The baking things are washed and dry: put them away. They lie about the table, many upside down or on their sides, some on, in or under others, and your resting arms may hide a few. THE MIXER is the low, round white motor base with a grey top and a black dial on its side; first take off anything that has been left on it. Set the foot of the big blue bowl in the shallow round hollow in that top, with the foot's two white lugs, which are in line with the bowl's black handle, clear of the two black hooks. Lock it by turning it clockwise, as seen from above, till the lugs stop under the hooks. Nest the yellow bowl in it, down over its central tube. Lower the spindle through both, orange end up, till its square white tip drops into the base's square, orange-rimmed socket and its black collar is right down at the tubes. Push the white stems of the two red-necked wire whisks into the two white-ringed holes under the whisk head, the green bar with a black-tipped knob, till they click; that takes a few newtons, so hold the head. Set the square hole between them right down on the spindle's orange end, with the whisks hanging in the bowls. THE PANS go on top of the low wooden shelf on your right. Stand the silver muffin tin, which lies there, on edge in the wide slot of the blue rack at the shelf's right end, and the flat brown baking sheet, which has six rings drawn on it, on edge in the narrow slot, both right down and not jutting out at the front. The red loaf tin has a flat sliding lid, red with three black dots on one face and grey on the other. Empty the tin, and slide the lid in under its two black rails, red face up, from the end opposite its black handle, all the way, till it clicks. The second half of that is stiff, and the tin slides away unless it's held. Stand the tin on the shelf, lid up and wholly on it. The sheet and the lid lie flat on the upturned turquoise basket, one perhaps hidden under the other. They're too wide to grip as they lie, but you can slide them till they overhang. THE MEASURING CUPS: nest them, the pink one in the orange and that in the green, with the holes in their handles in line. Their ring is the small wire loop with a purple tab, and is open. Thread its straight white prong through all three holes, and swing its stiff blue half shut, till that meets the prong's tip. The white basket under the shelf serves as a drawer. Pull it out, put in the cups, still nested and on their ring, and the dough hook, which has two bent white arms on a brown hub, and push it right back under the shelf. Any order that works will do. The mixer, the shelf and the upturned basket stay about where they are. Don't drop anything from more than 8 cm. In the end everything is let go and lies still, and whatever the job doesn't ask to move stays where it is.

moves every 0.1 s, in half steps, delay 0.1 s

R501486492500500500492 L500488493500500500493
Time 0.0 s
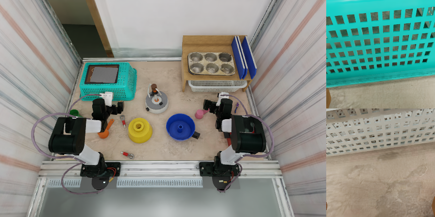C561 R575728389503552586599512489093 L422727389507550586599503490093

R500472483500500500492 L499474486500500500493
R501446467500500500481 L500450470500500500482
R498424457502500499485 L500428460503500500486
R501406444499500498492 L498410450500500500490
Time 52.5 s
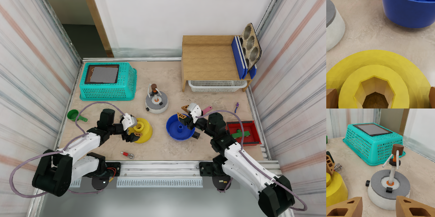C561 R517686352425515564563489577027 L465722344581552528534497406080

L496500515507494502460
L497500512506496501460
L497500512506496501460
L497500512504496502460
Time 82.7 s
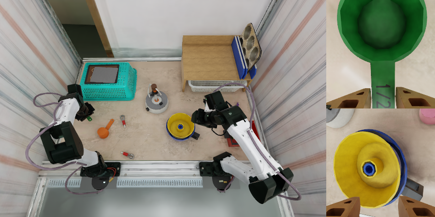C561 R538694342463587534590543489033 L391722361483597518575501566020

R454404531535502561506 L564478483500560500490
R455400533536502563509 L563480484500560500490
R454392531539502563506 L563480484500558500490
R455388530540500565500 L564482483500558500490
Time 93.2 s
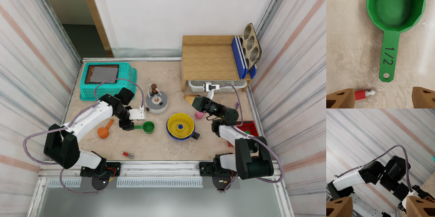C561 R521661354407473526495576564046 L453717349519598507519504402051

L409522475485448516505
L407524471483448517508
L408524473484446519505
L408524473486446518508
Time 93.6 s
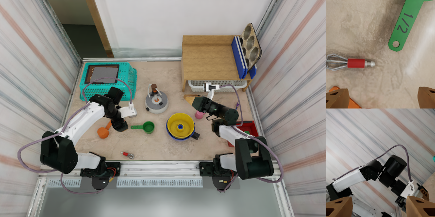C561 R521661354407473526495576564046 L442716348515599508544500410061

L410522472485446516505
L410522472485448516508
L410522472483448517506
L416524470482452516508
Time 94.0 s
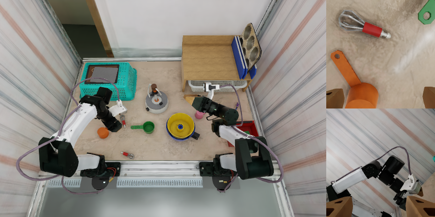C561 R521661354407473526495576564046 L430716347510599508567499426070

L425522468483458515505
L440522469485468513500
L450522469487474512500
L457522472485478511500
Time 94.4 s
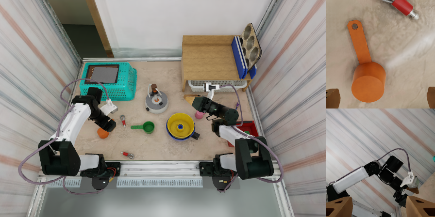C561 R521661354407473526495576564046 L421716346506600506581499442076

L460522472485480511500
L464520474485482511500
L467520475487484509505
L468520476487484509505
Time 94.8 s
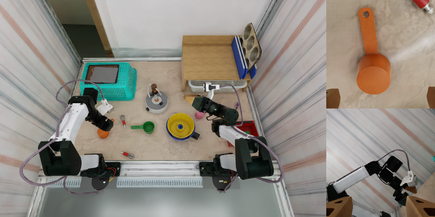C561 R521661354407473526495576564046 L417716345504600505587499450077

L468520476487486509500
L472520478487488509500
L475520479487492509500
L480520480489494508500
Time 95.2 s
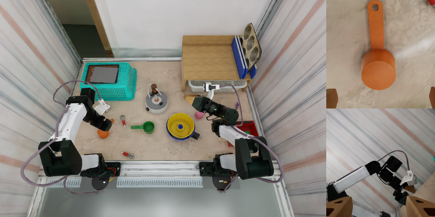C561 R521661354407473526495576564046 L414716345503600504590499456080

L483520480489496508500
L485520479489496508500
L485520479489498508500
L485520479489498508500
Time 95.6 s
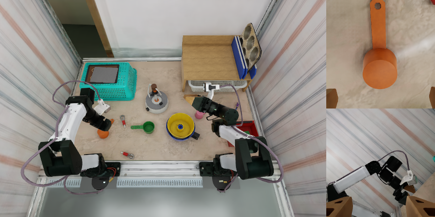C561 R521661354407473526495576564046 L414716344502600504590500457080

L489518481489498505500
L492514486491498504500
L494510492494500502500
L496508495
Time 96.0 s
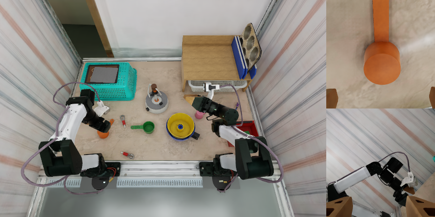C561 R521661354407473526495576564046 L412718342499600501591501458080

L500506497
hold
hold
hold
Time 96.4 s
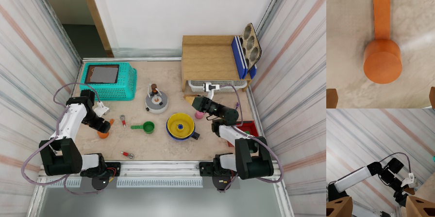C561 R521661354407473526495576564046 L412718342499600499591501458080

hold
L500526500
L499548498
L498546504
L497540520509500499500
L495534531514500499500
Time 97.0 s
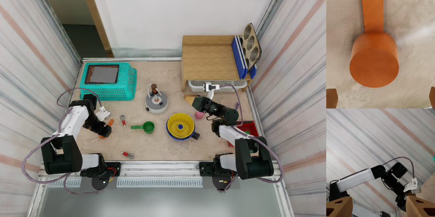C561 R521661354407473526495576564046 L412725338500600494591498458080

L496538528514500499500
L496532525513500501500
L496526528514500499500
L497520530514500499500
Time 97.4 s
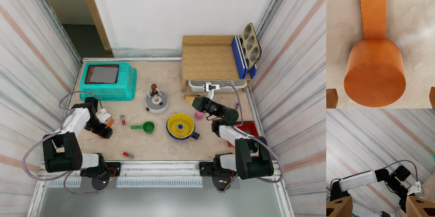C561 R521661354407473526495576564046 L412731338500600494591498459080

L497518527512500499500
L498518524512502499500
L498518524510502500500
L498518521510502500500
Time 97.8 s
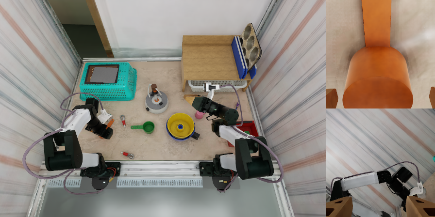C561 R521661354407473526495576564046 L411734339500600496591499459080

L498512524509502499500
L499506523510502500500
L499500523510502500500
L500498520510502500495
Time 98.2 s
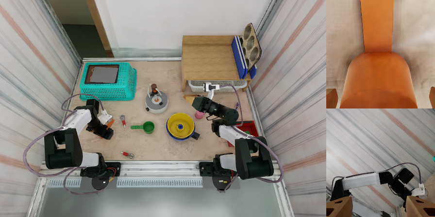C561 R521661354407473526495576564046 L411736339500600496591499459080

L499498518509502499495
L499498518509502499494
L499498516509502499494
L498498511507500500494
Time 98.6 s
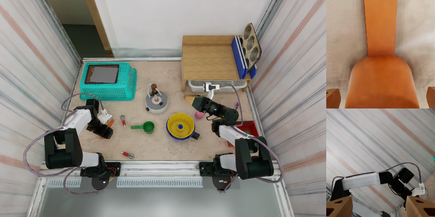C561 R521661354407473526495576564046 L411736340499600498591500459074

L500500507504500499494
L500498503502500499494
L501498502502500499494
L500498500500500500494
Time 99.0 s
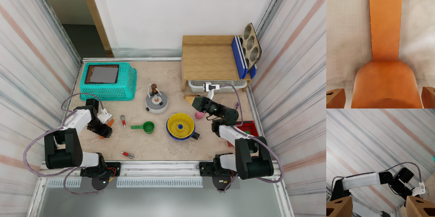C561 R521661354407473526495576564046 L411736341499600500591501458065

L503498500500500500494
L502498499500500500494
L503498500500500500494
L503498500500500500494
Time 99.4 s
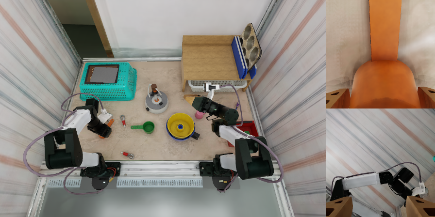C561 R521661354407473526495576564046 L411736341499600500591501458057

L503498500500500500494
L500498500500500500495
L500498500500498500495
L500498500500498500507
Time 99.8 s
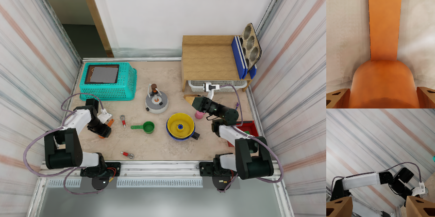C561 R521661354407473526495576564046 L411736341499600500591501458056

hold
hold
hold
R490490493501498502500 L500468500
R481482487502498503500 L502438499
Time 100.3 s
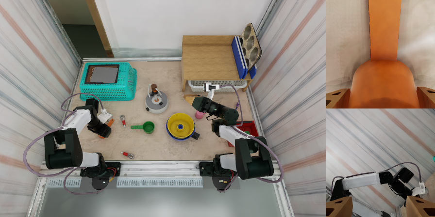C561 R521661354407473525495576564046 L411736341499600499591500458056

R482482489 L501434502
R479468485502502506500 L520428497502502489500
R474460484500502507500 L538432484497504480500
R468458484500500507500 L548436477497504475500
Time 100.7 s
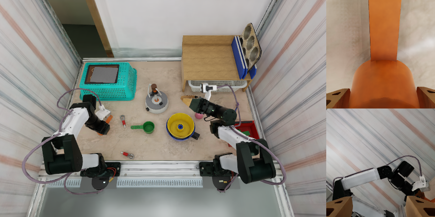C561 R517658350407471522492575565046 L411727342500600503591501459056

R460458482500500510500 L562430480500506470500
R451462481498502511500 L571430478501508464500
R449464478497502512500 L573432478500508463500
R454468481498504511500 L576430482502508462500
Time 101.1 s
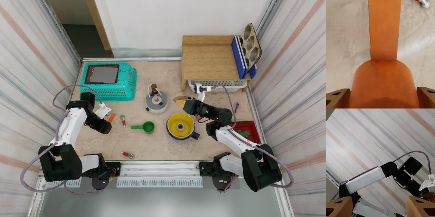C561 R508653344407466516485574566046 L419717341513599505589491456056

R459474485500506510500 L579428479500508460500
R462482488500506510500 L576430482502506462500
R469484491501506509500 L577426480502506459500
R474484494501506509500 L580424481502506459500
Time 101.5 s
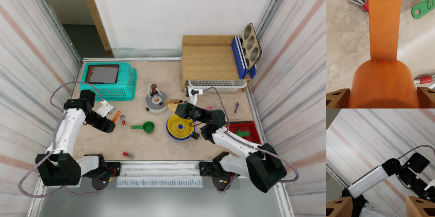C561 R500650339408462513480573566046 L428708339528596507585478451056

R477488499500506507500 L577426483502506459500
R484490502501506504500 L579422482504506458500
R492490503501506504500 L579420482503506456500
R495488504502504503500 L577422483504506458500
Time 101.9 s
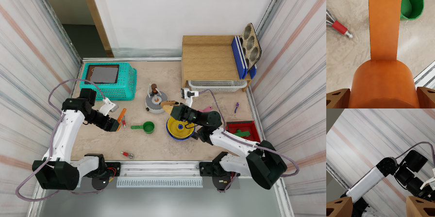C561 R497649338410460514478572566046 L440698336546588508577464447056

R497492502 L578420485504506458500
R497492502 L579418487504506458500
R500492503 L575418487504506458500
R498492501 L576414489505506456500
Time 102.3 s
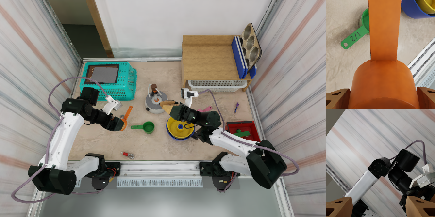C561 R496649338410459515478572566046 L448690334559581508570455444056

R498492501 L578412492507506455500
R500492503 L576412496510506456500
R500494503 L578406502513506453500
L580402504515506452500
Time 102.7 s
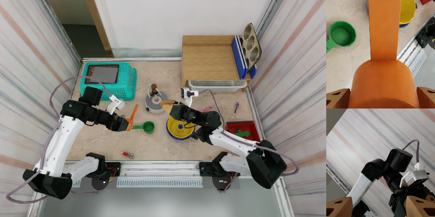C561 R496648338410459515478571567046 L458681330571570505560444443056

L576402506516506454500
L579398507516506454500
L576398506516506454500
L572404507515506457500
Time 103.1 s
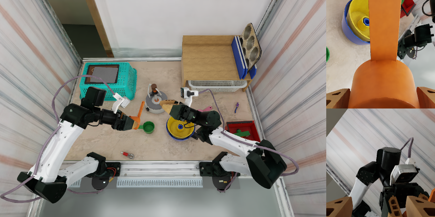C561 R496648338410459515478571567046 L468672329581558505549436441056

L563410508515506459500
L554420510514506462500
L548430507514506468500
L541440505513506471500
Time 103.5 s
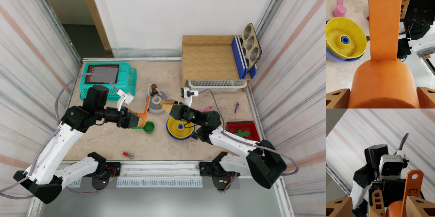C561 R496648338410459515478571567046 L477662328589544506538432438056

L531454505511504477500
L526460506510504480500
L525462504511504482500
L525462504511506482500
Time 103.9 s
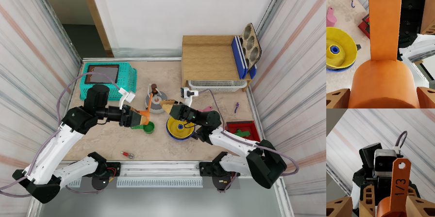C561 R496648338410459515478571567046 L479659328592539505534430437056

L525464504511504482500
L522466506513504483500
L521468505513504483500
L519468506514504485500
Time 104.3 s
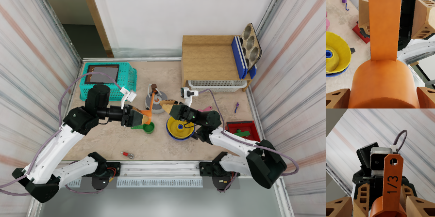C561 R496648338410459515478571567046 L482657328593536504531429437056

L516472505512504486500
L515474507513502488500
L512476506512502489500
L512478506512502489500
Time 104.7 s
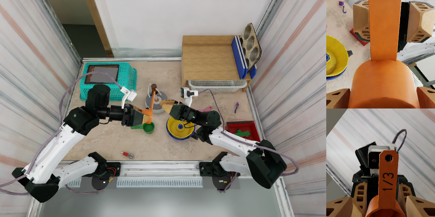C561 R496648338410459515478571567046 L483656327594534504529428436056

L510480507513502491500
L510480507513502491500
L509480506511502492500
L506484505510502493500
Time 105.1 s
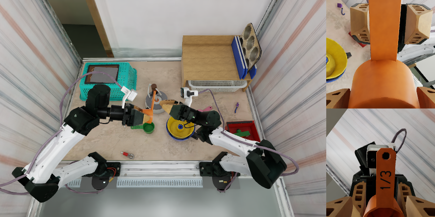C561 R496648338410459515478571567046 L483655328595532504527429435056

L505488504506500495500
L502494503
hold
hold
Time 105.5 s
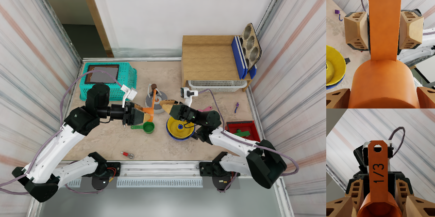C561 R496648338410459515478571567046 L484653328595530505525431432056

hold
hold
R476484505503498498500
R453468510508494494500
R450468509508496494500
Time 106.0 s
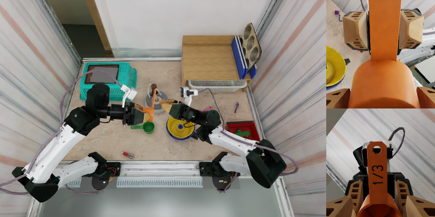C561 R494646339410459514478571567046 L484653328595529505525431432056

R461486504505496494500
R474504499501498494500
R477506502
R478500501
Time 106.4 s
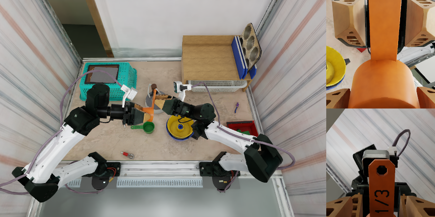C561 R488643340409460511478570568046 L484653328595529505525431432056

R480494500
R482494499
R489498498
R492500499
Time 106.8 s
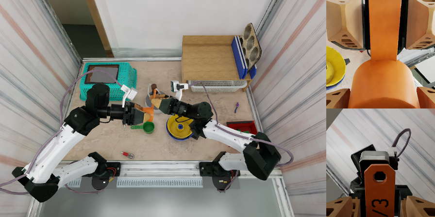C561 R486642340409460511478569568046 L484653328595529505525431432056

R496502498502500499460
R496502498502500499460
R496502498502500499475
R496502498502500499481
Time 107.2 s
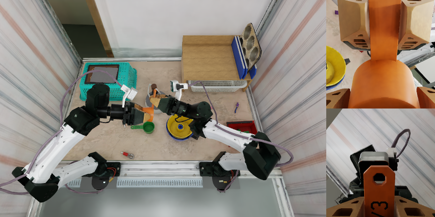C561 R486642340409460511478569569021 L484653328595529505525431432056

R496502498502500499481
R496502498502500499481
R496502498
R496502498
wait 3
L501502502500500500527
L501502502500500500527
L500502500500500500516
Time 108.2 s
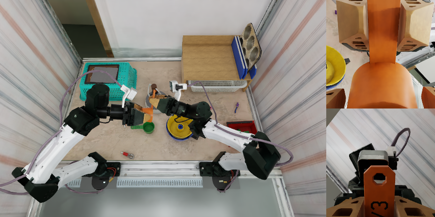C561 R485642340408461511479569569021 L484653328595530505525431432074

R508494501
R508492501
R507492500
R509492499
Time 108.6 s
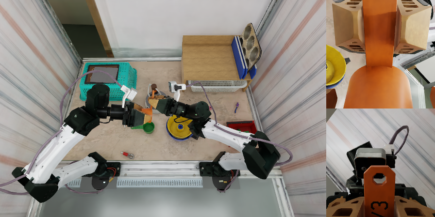C561 R484643340408462511480569569021 L484654328595530505525431433082

R508490497
R506492498
R506492498
R506492498
R505492496
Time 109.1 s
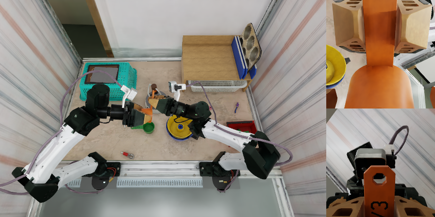C561 R484643340408462511479570568021 L484654328595530505525431433082

R505492496
R504492495
R504494495
R502496496
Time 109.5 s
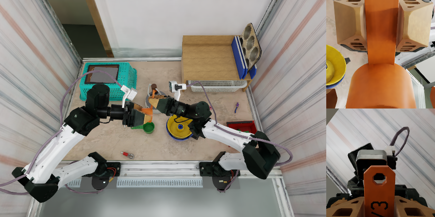C561 R484642340408462511479570569021 L484654328595530505525431433082

R502498496
hold
hold
hold
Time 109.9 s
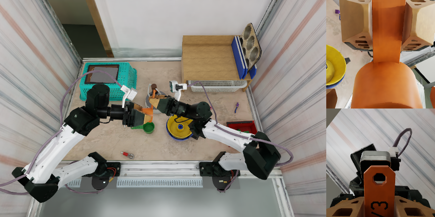C561 R485641340409461511478569569021 L484654328595530505525431433082

R498504501
hold
hold
R498504501
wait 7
R496512501501498494490 L486496501
R492520503505496489490 L473492500
R488534504507494480490 L446484497
R480548507512492472490 L426480487500504503500
R472566508513490461490 L417488489501498512500
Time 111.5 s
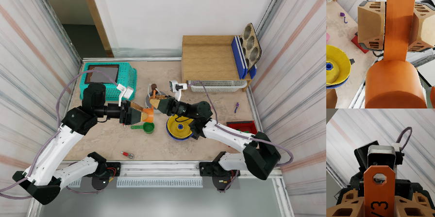C561 R485644340407464508480567571021 L477654332595530510530430435082

R466574508517488455490 L417496489501496519500
R469566508515488459490 L438508483499498518500
R467576509514488455490 L441526494492492523500
R467586509516486451490 L441536501491488529500
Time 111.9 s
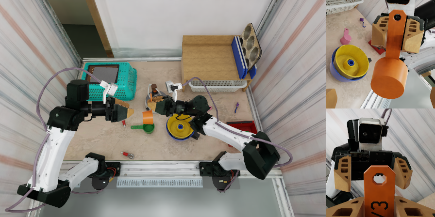C561 R482650340402478502487564575021 L466652334591536520539436434082

R465596510519484444490 L430542516489480533500
R465604510519484441490 L425546523492476536500
R476586505513486453490 L447536509493484528500
R480590503513486453490 L447534509494484529500
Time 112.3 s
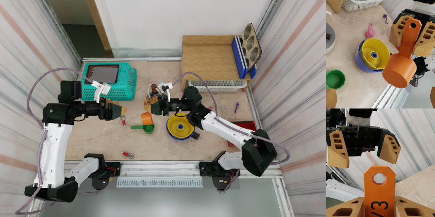C561 R477660343400502496498557582021 L454658339581550531558442443082

R479594498513484451490 L442534515494480532500
R482576499510486460490 L451524514494482526500
R483582497511484457490 L445528516494480529500
R481590491513484453490 L438530520494478532500
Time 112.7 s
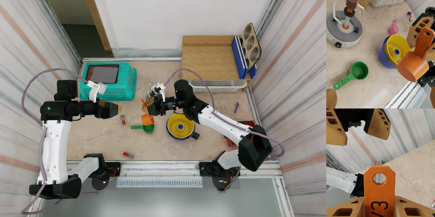C561 R475669344402521492504551586021 L447663343570560538570449450082

R474596494518482447490 L424536528494470536500
R476604495520482443490 L419538532494468539500
R490586493514486455490 L441528521494478529500
R494588492513486453490 L439530525494476529500
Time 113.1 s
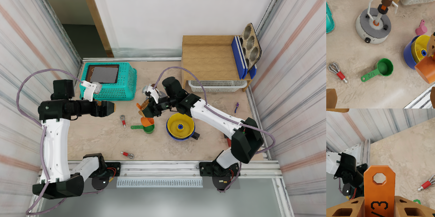C561 R470677345409539489507542591021 L438667347555569546583460461082

R492588493513486451490 L432534532496474532500
R491568494510486460490 L444526529496478525500
R492578493513486456490 L438534533496474528500
R496586491513486451490 L428540538494470529500
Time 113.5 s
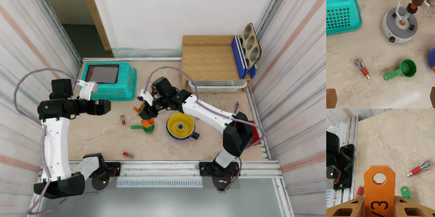C561 R468686346418556489510532594021 L430671351540575552591471470082

R496570491509488459490 L441534531495476524500
R496576491510486456490 L435534533496472525500
R498584494511486450490 L432534535496470528500
R490590497516484444490 L428538538496468528500
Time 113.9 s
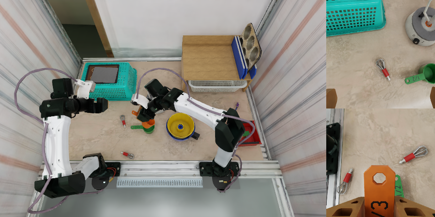C561 R466694347429570491510523597021 L422675355525580555597483481082

R491600491515482439490 L428534538496468528500
R502600489515484439490 L438528530495472524500
R509590491513484443490 L449520525497478520500
R516574491509488451490 L461516518498482514500
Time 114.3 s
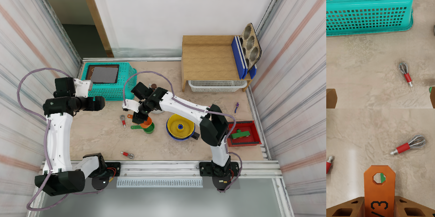C561 R460704348447584495508511599021 L414679360509582557600494492082

R518564491508490457490 L471514511497486510500
R519556489504490462490 L477512509496490508500
R518552487502490466490 L482512506495492506500
R517550485502490469490 L485512506495492504500
